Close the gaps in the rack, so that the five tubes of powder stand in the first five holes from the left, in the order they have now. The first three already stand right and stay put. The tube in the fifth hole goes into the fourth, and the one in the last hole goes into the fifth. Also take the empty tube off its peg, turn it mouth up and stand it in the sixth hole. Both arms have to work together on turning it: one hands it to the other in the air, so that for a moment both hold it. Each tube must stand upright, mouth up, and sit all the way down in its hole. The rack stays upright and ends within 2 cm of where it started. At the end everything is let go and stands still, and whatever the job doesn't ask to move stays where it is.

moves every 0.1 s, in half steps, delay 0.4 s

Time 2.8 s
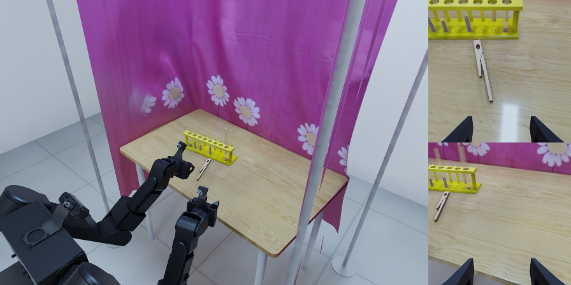C534 R499697447540524588591500459044e468751363 L475704504548551571583500444045e400737455

R491500505e510498491 L511492517506498503500
R493502504e510496491 L504496516
R496502501 L501498510
L500494508
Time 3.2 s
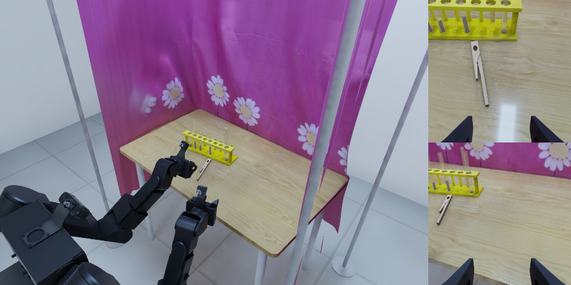C534 R498696447539522589591500460044e468751363 L477705505548552571583498445045e401735457

L498494507
L498494507
L498494507
L498494507
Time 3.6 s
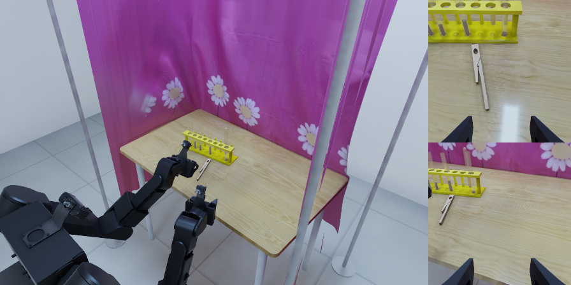C534 R497696448539522590592500460044e469751362 L478705506547552572584500445045e401733459

L498494507
L498494507
L498496507
L497500506
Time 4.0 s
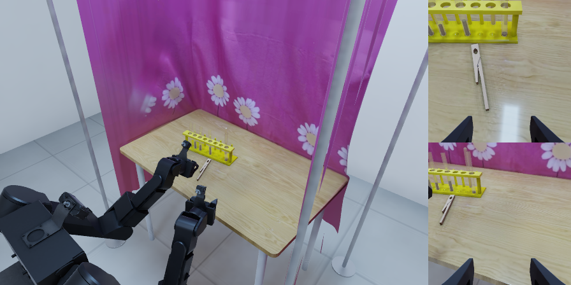C534 R497696448538522590592500461044e469751362 L478705506547552572584500445045e401733459

hold
hold
B504497504
B508494508
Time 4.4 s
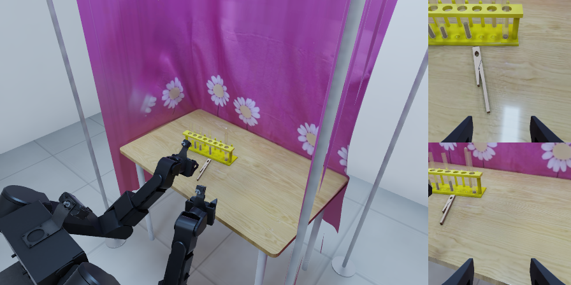C534 R497696448538522590592500461044e469751362 L478704507547551572584500446045e401733460

B512490511
B515488512
B516487512
B516487512
B516487511
B516487512
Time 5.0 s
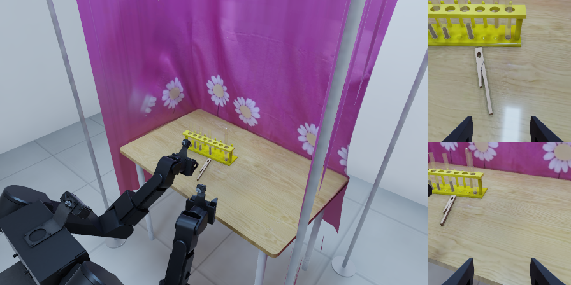C534 R497696450537521590593500462044e471751363 L478704509546551573585500447045e401733460

B516487512
B516487512
B516487512
B516487512
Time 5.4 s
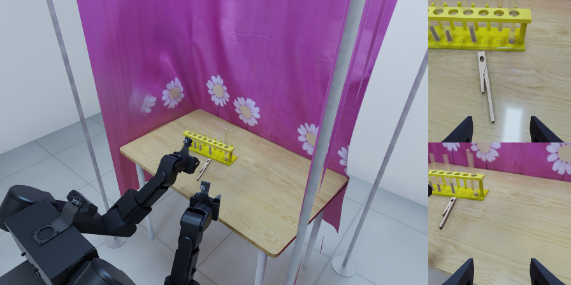C534 R500696453535521591593500464044e475751366 L479704512544551574586500448045e403733462

B516487512
B516487512
B516487512
B516486512
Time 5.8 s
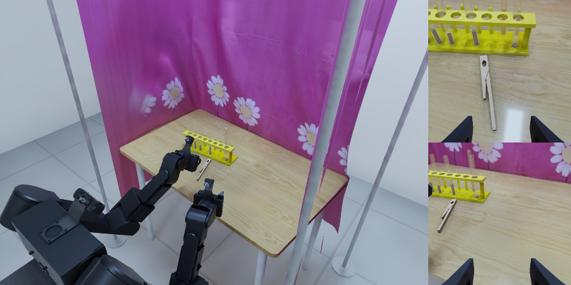C534 R503696457533521592594500466044e480751369 L480704515542551575587500451045e406733464

B516486511
B516486511
B516487511
B516487512
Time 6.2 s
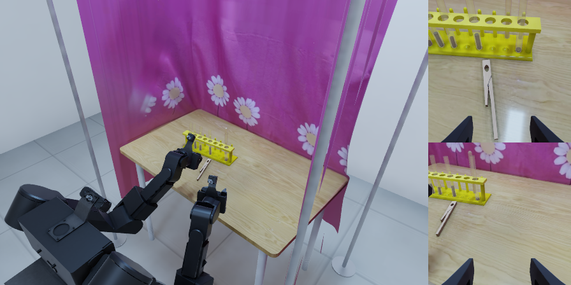C534 R505696461531521593595500469044e485751373 L482704519541551576588500453045e409733465

B516487512
B516487512
B516487512
B516487512
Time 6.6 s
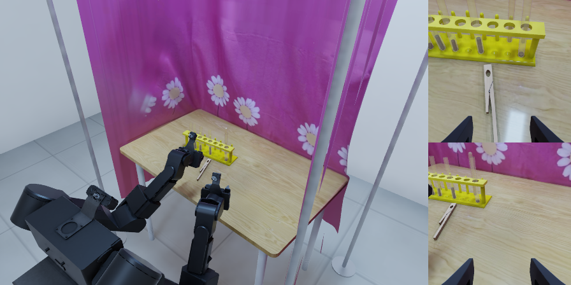C534 R508696464529521593596500470044e489751376 L483704522539551577589500454045e411733467

B516487512
B516487512
B516487512
B516487512
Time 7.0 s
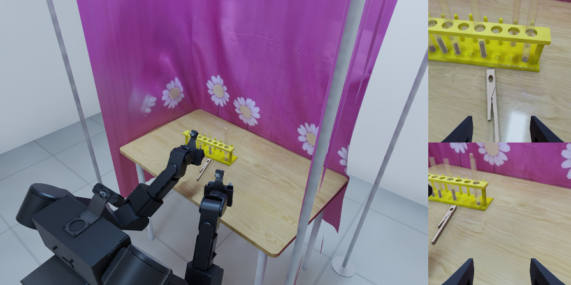C534 R510696468527521594596500473044e493751379 L484704525537551578590500457045e413733468

B516487511
B515487511
B515486511
B515486512
